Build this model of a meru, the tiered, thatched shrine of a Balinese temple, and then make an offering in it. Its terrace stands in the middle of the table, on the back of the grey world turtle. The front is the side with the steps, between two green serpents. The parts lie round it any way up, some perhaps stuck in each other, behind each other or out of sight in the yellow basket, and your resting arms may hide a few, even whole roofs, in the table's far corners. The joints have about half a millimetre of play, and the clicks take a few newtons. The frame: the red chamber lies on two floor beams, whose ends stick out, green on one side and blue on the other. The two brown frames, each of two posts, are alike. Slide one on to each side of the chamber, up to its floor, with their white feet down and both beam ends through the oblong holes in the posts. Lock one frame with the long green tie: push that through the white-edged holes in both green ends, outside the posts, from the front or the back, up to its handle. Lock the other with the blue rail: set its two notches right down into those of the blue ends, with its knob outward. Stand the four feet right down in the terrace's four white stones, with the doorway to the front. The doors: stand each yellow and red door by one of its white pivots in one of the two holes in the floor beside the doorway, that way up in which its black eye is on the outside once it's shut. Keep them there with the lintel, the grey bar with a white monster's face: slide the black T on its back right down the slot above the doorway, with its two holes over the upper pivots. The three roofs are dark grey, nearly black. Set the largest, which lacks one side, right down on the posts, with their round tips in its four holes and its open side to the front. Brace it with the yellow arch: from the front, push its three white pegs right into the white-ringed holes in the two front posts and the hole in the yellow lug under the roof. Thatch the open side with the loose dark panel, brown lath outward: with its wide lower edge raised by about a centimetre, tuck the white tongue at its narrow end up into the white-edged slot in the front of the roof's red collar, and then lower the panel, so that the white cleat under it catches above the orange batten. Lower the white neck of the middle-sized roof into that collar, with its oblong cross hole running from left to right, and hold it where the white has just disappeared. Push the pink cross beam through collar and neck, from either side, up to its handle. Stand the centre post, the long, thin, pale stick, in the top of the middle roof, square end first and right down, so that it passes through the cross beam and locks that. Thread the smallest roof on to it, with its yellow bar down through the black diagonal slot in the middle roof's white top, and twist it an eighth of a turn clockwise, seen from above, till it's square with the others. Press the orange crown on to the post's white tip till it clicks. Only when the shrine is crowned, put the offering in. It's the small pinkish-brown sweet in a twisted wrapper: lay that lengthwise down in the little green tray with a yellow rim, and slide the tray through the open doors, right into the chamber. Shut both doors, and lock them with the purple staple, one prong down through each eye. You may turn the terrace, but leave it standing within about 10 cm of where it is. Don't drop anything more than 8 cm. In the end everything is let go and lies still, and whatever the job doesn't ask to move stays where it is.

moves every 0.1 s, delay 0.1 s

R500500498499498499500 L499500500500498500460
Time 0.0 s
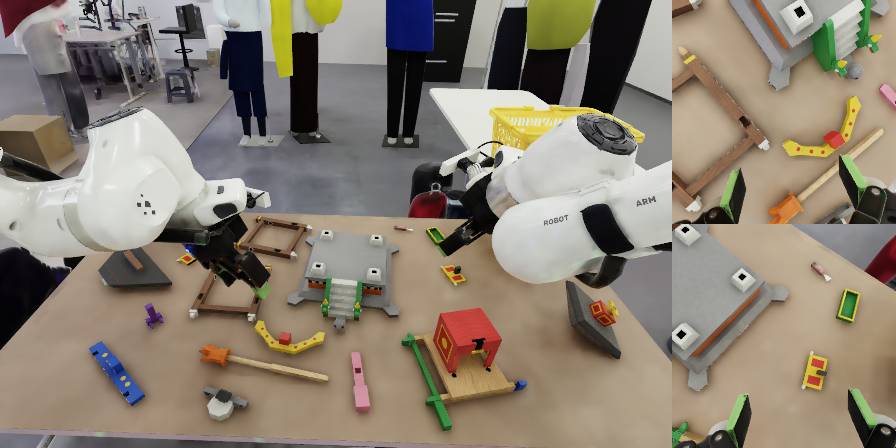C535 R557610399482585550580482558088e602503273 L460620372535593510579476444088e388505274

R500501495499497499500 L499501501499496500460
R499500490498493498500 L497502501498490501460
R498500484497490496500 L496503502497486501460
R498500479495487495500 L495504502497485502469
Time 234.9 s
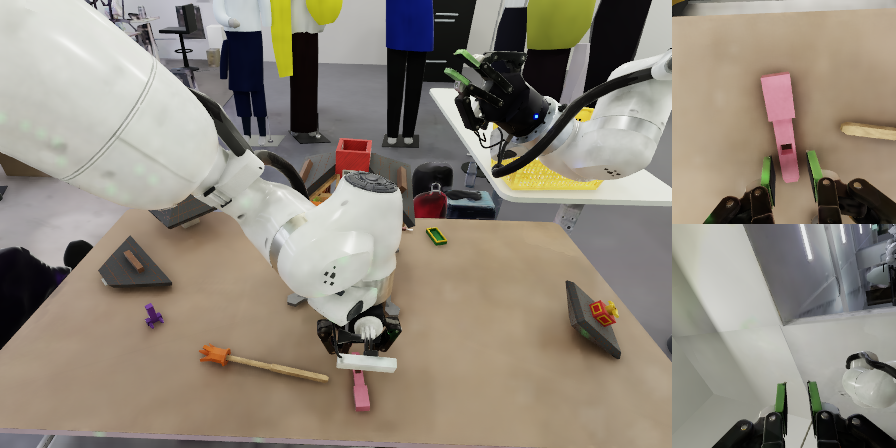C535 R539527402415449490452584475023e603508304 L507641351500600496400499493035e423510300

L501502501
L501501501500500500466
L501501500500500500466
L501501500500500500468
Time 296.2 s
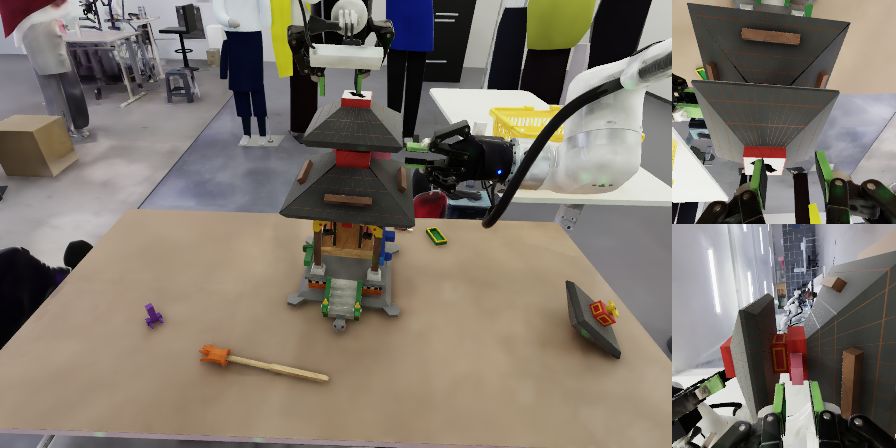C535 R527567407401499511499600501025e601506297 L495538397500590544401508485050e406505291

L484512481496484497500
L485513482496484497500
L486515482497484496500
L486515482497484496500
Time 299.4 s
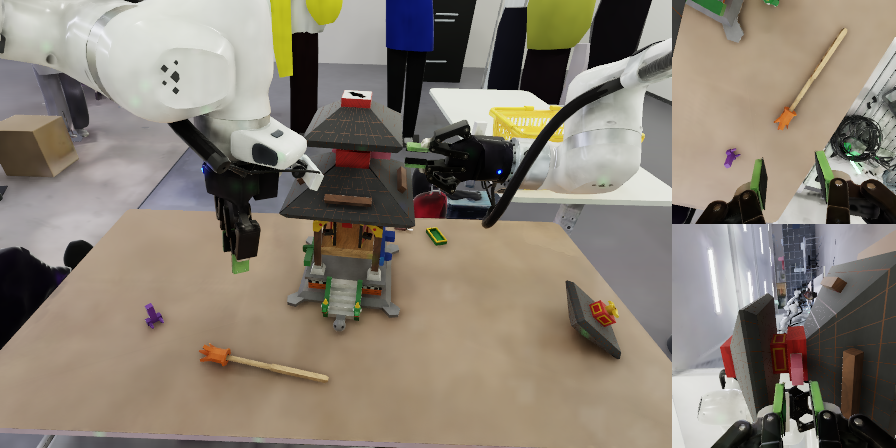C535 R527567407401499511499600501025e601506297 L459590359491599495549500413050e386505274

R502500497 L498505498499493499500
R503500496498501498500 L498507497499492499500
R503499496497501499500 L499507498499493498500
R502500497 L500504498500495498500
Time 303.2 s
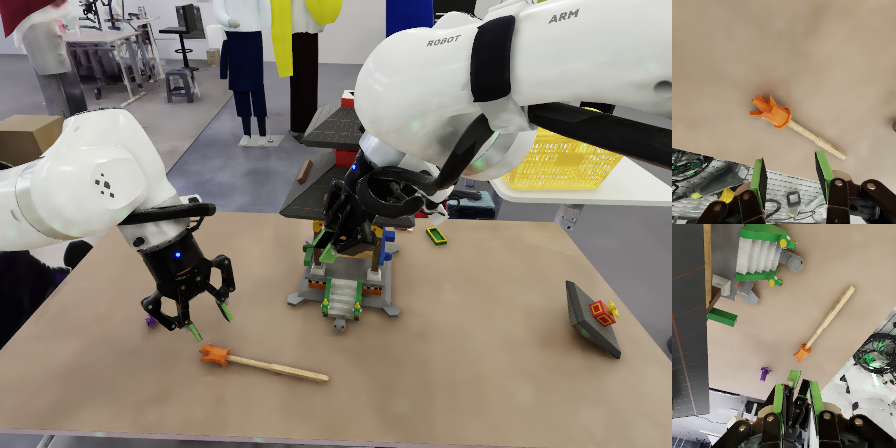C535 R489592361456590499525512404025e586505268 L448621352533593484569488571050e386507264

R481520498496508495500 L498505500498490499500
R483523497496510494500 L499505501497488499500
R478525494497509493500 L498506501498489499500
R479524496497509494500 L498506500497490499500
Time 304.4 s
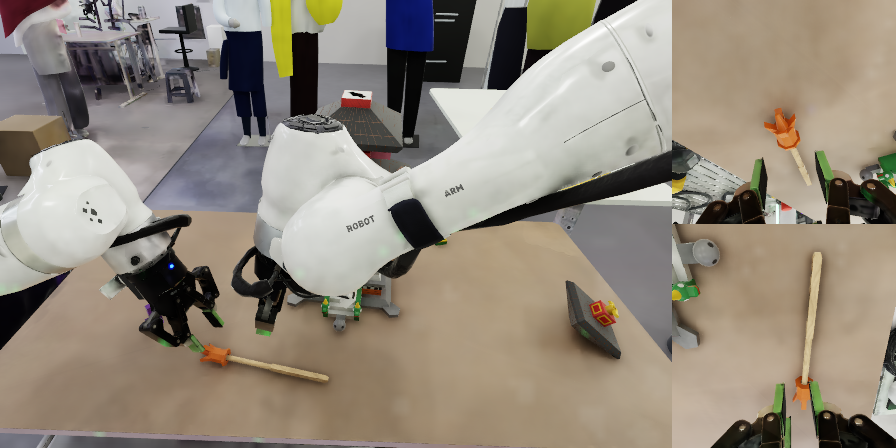C535 R468620354476597500491498400025e583512308 L445628353541591489533496594050e387507263

R487516490500505497500 L498504500499494499500
R490512495500504498500 L499503500499495499500
R493511501500503499500 L499501500499496500500e505500498
R493508498499502499500 L500501500499497500500e506500498
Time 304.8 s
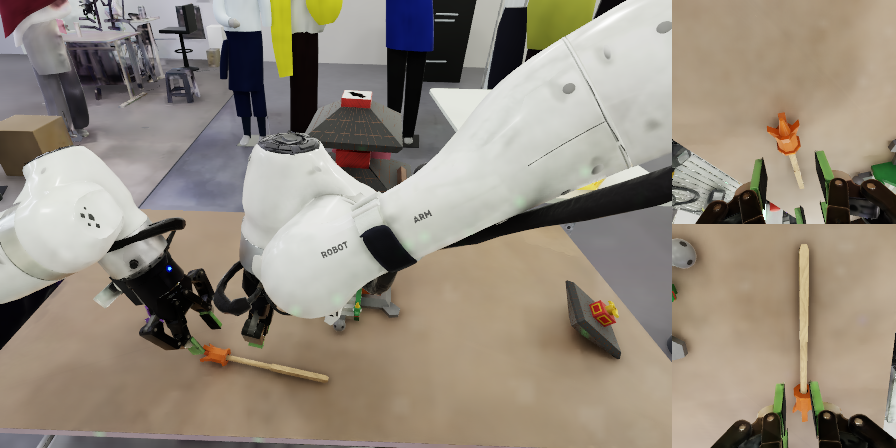C535 R464626351480598501484498401025e576513306 L444629353543590491524498597050e388507263

R495507498500502499500 L500501500499498500500
R496506498 L500501500499498499500
R495506497500501499500 L500501500499498500500
R496505498500502499500 L500501500500498500500
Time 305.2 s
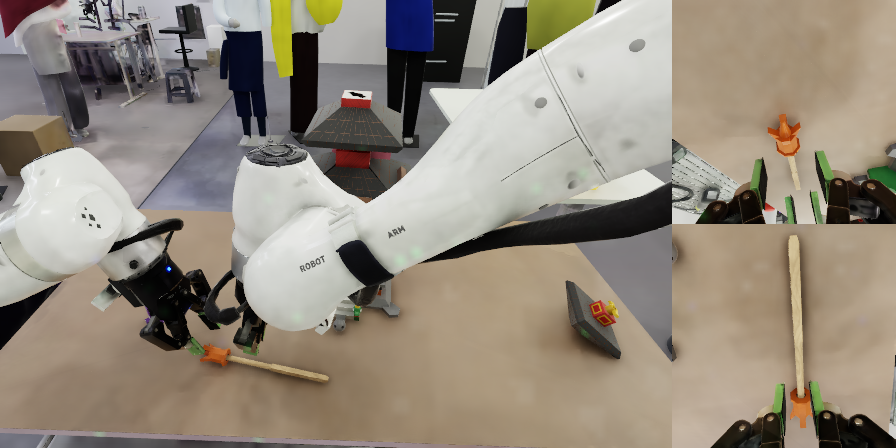C535 R463629350481598502482498402025e572514303 L444629353543590491521499598050e389507262

R496505499 L500501500500498500500
R497503498
hold
hold
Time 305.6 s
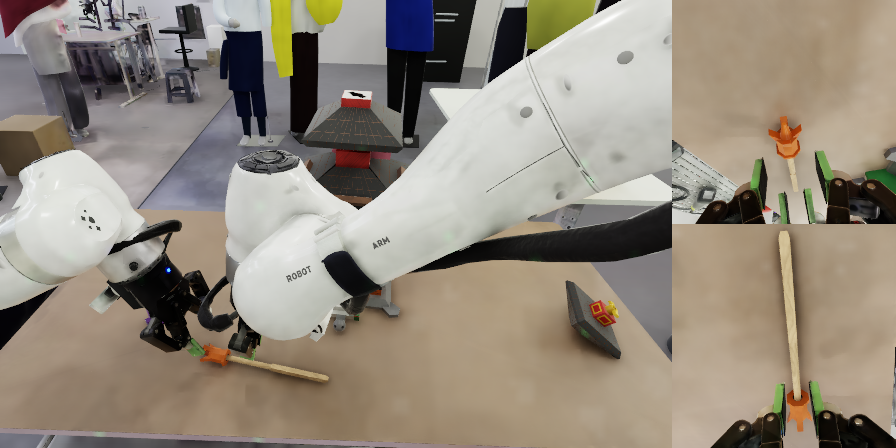C535 R462630350482598502481499402025e570514302 L444630353543590492519499598050e389507262

hold
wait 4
R499504500 L502504499
R498509500 L504508499
R496514500 L505513499
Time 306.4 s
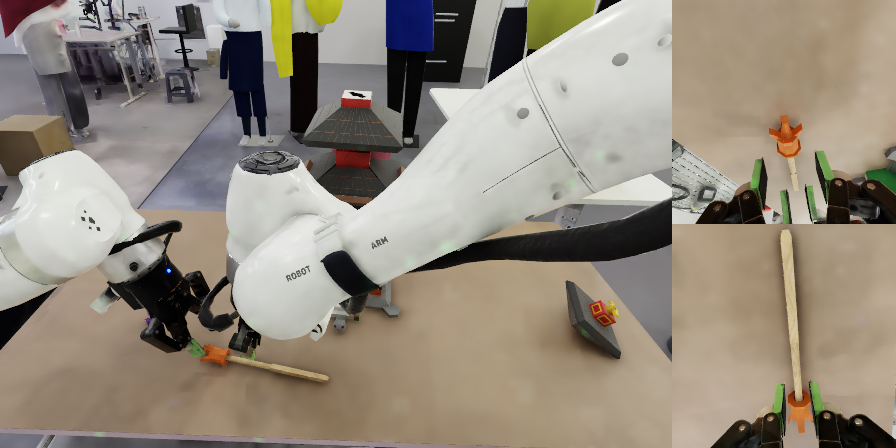C535 R461632349482598502481498402025e569515302 L445631353543590492520499598050e389506263

R496514501 L506514500
R497511501 L505512500
R498507501e492502493 L504509501
R499506501e492501491 L503507501
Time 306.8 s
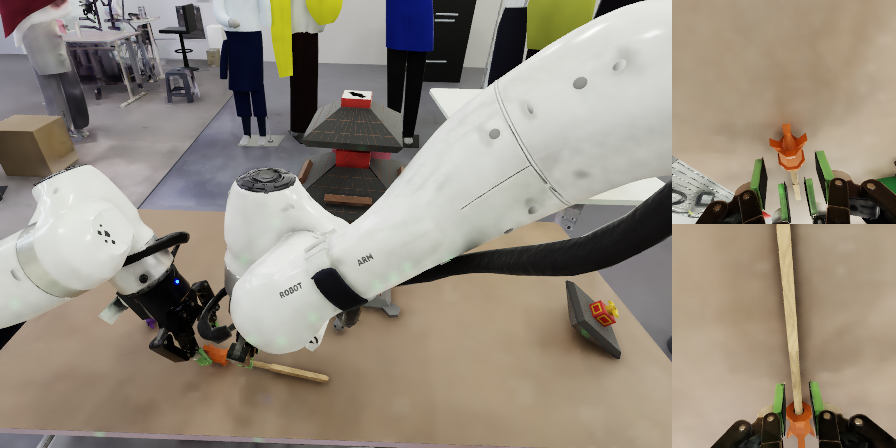C535 R460636350482598502481498402025e566517303 L446635352543590492519499598050e390505267

R498506499 L503507500
R499507501 L503507500
R500507503 L503507501
R499505501 L503506501
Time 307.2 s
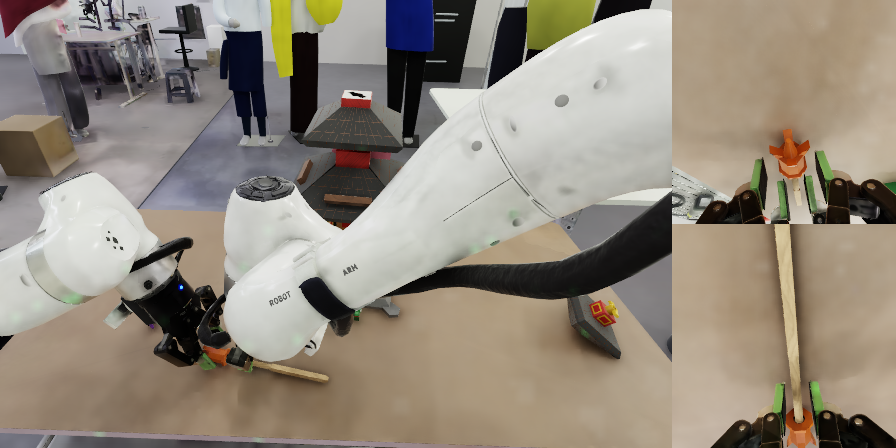C535 R459639350482598502481498402025e563518301 L448638352543590492519499598050e391505270

R500504501e494501491 L502505501
R500502501e494500491 L501502501
hold
R500499501500500501475 L500501501500499500460
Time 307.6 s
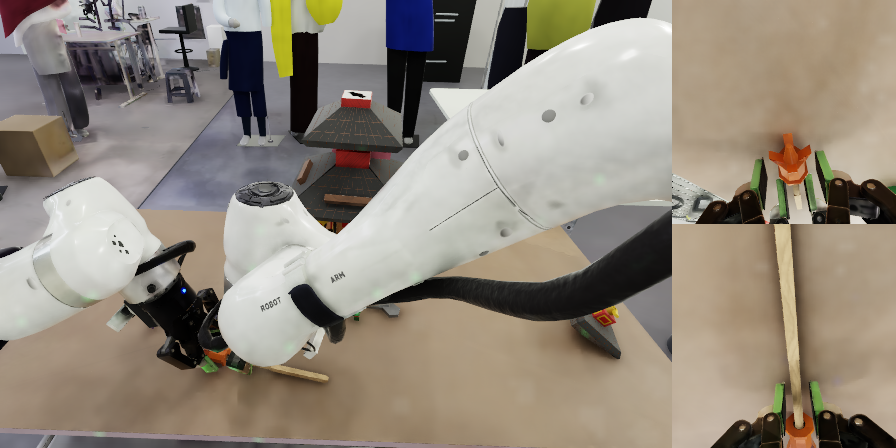C535 R459640349482598502481498402025e561518300 L448639352543590492519499598050e391505272

R502500503500500501475 L500501501500499500460
R501500499500500500478 L500501501500500500460
R501500499500500500488 L500501501500500500462
R501499500500500500492 L500500501500500500472
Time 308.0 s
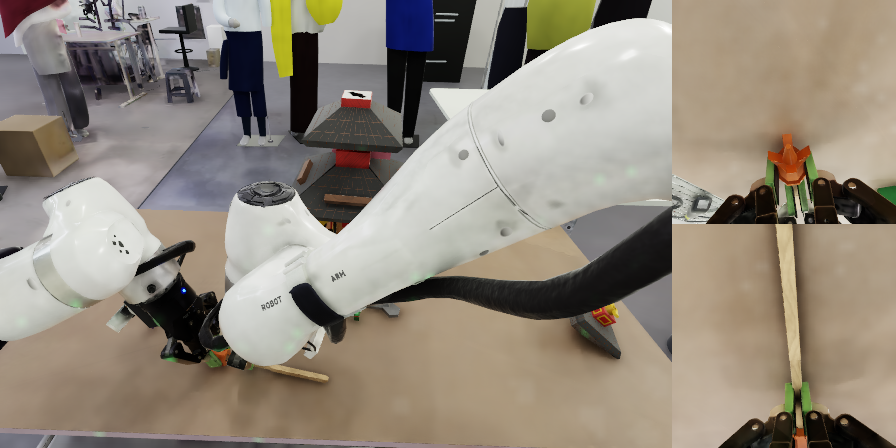C535 R459641350481598502481498402008e561518300 L448639352544590492519499598027e391505272

R501499500500500500492 L500500500500500500473
R501499500500500500492 L500500500500500500473
L500500500500500500473
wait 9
L499500500
L497500501
L494500501
L491500502
L488500503
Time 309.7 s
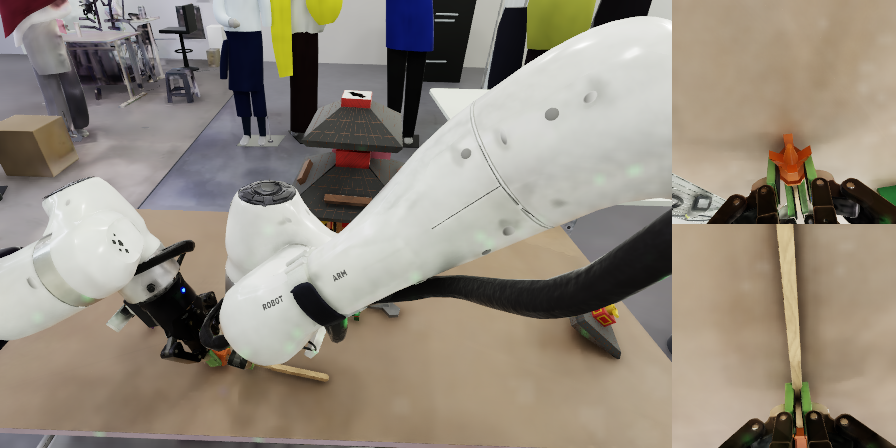C535 R459640350481598502481498402008e562518300 L447639352544589492519500598026e391505272

L487500503
L488500502500500501476
L489500502500500501476
L490499501500500500476
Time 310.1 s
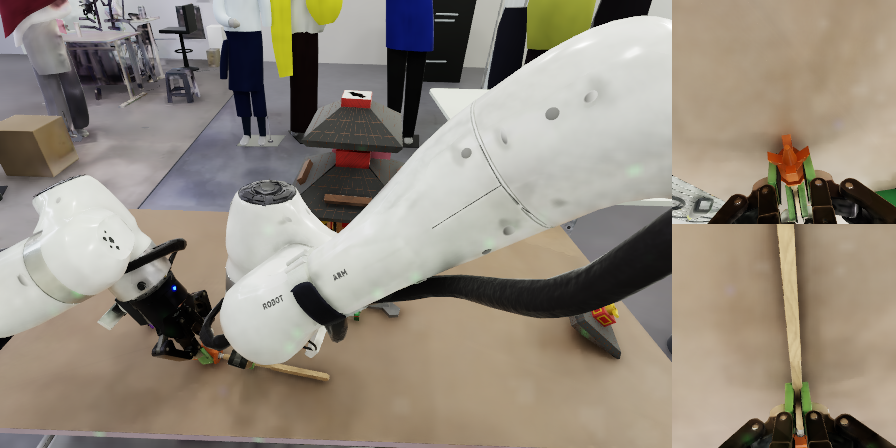C535 R460640349482598502481498402008e562518300 L443639354543590492519499598024e391505271

L491499500
L494499500
L495499500
L494499500
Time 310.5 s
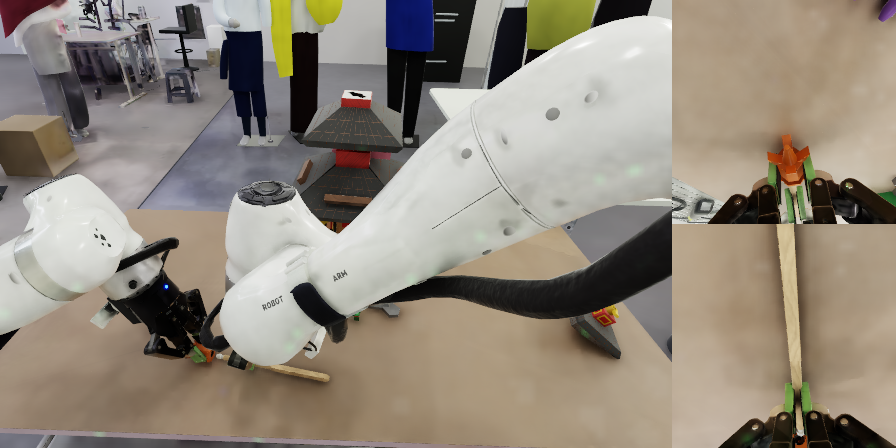C535 R460640350481598502481498402008e562518300 L441639354544590492519499598024e391505271

L494499500
L497499500
Le504500497
Le504500497
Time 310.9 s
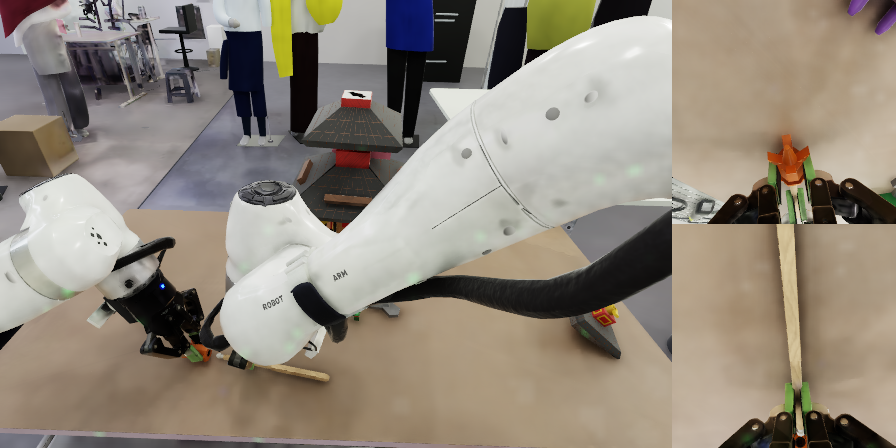C535 R460640350481598502481498402008e562518300 L439639354543590492519499598024e391505271

hold
hold
hold
hold
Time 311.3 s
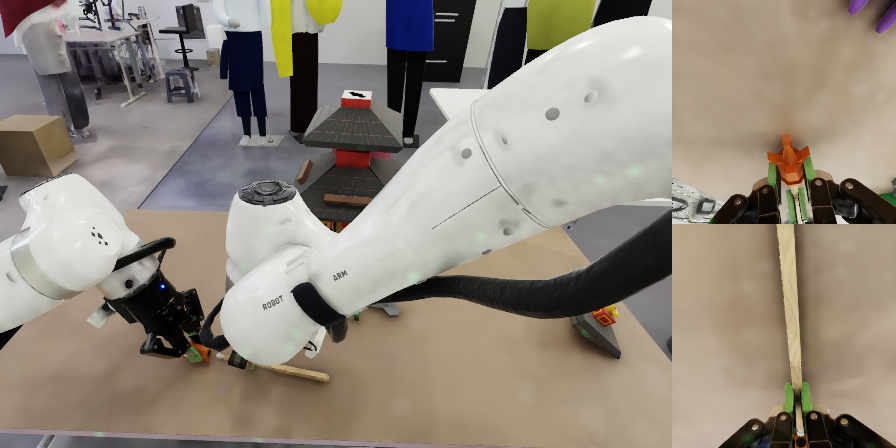C535 R460640350481598502481498402008e562518300 L439639354544590492519499598024e392505270

hold
L500497500
L500494500
L500488499
L499485499
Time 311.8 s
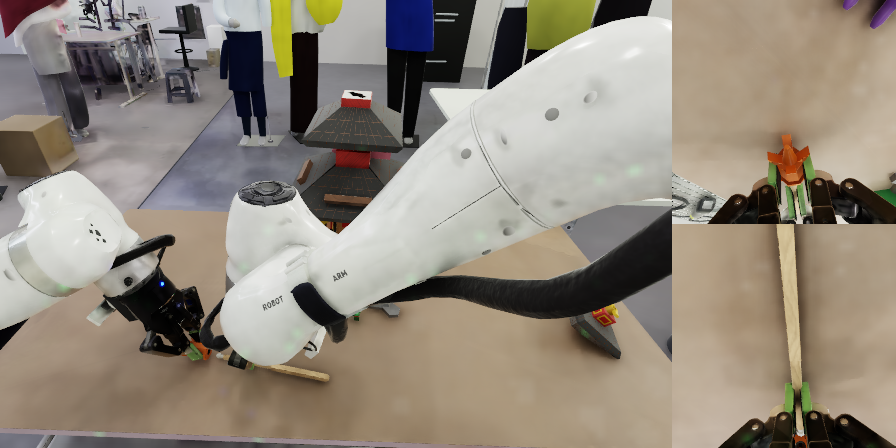C535 R459640350481598502481498402008e561518299 L440637354544589492519499598024e391505268

Re495500491 L501480503502503500490
Re494500490 L503477508504505500490
R498500498 L508473514507509499490
L510472516510512498490
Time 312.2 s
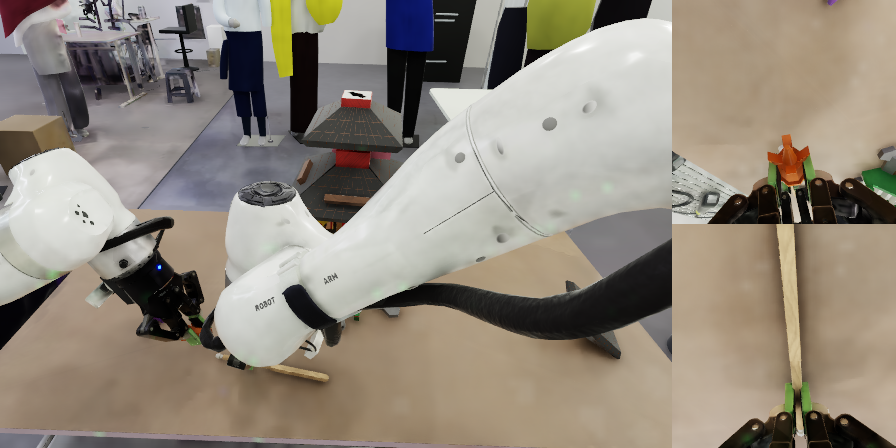C535 R459640349481598502481498402008e560518298 L441627357544590494527493596024e390507262

R502500503 L507483510506507498490
L506484509506507498490
R499499497e495500489 L508478513509511498490
Re495500490 L512468518511513497490
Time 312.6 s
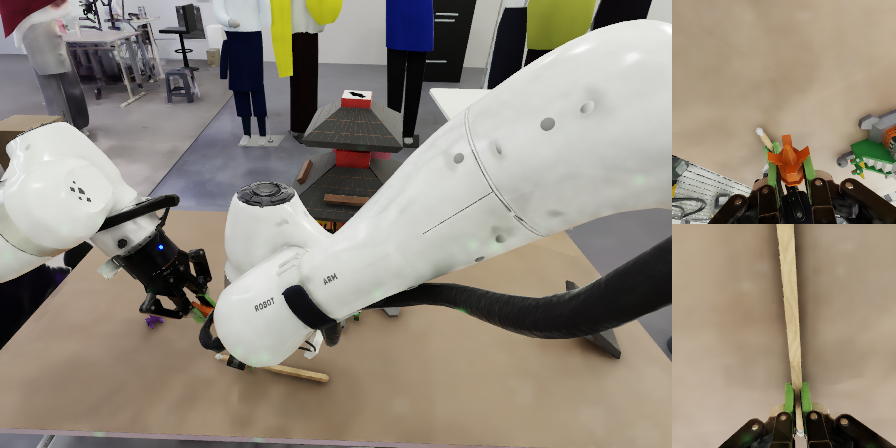C535 R459640350481598502481498402008e560518297 L445618363547589499540480589024e388507260

L511470515510513497490
L505483509506507498490
R501501503 L506482509507508498490
L508476511510511498490e499501497
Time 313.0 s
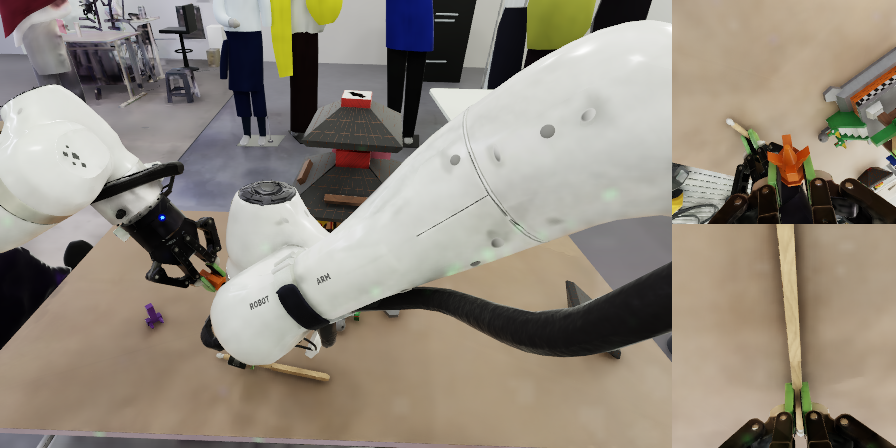C535 R460640350481598502481498402008e559518295 L448609368549587502552468579024e386508259

L510468514511512497490e498501497
Re495501491 L509472511509512497490
R500497501e496500490 L508472511510512497490
R499494498 L509469512511513497490
